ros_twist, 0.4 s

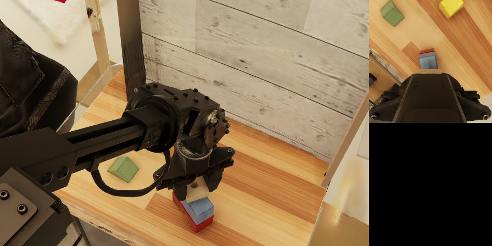R 245 -48 86, 0 0 -100, 72 -70 0, 29. Camera -12 -155 636, 51 24 -83, 43 -90 0

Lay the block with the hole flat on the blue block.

twist: {linear: {x: -0.001, y: 0.000, z: -0.023}, angular: {x: 0.00, y: 0.00, z: 0.00}}
gripper: {position: 0.019}
